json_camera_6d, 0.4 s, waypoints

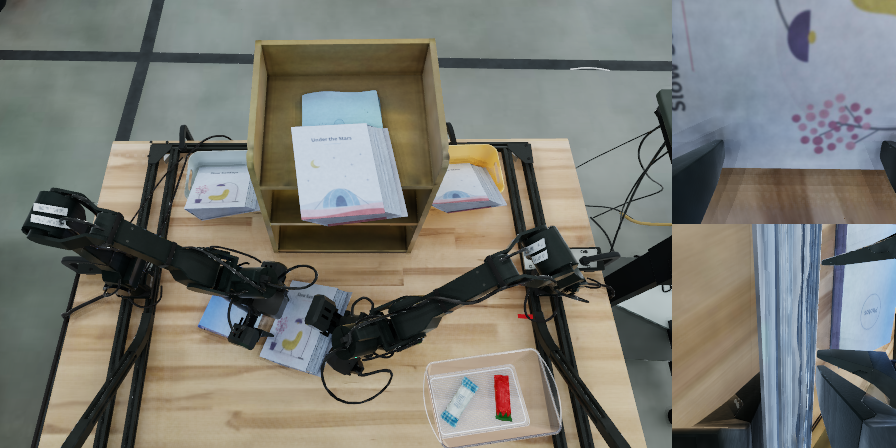R -32 209 960, -68 5 73, -64 -53 -56, 22. L -131 203 1007, 47 52 72, -35 85 -39, 80. Camera 1029, -1 -41 -91
{"right": {"position": [-0.032, 0.209, 0.960], "rotation": [-0.353, 0.849, -0.393, -0.639, -0.526, -0.562], "gripper": 0.022}, "left": {"position": [-0.131, 0.203, 1.007], "rotation": [0.811, 0.068, -0.580, -0.348, 0.854, -0.386], "gripper": 0.080}}

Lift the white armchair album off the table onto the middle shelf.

{"right": {"position": [-0.032, 0.209, 0.960], "rotation": [-0.348, 0.852, -0.392, -0.638, -0.522, -0.566], "gripper": 0.000}, "left": {"position": [-0.133, 0.200, 1.004], "rotation": [0.814, 0.067, -0.577, -0.346, 0.854, -0.388], "gripper": 0.080}}
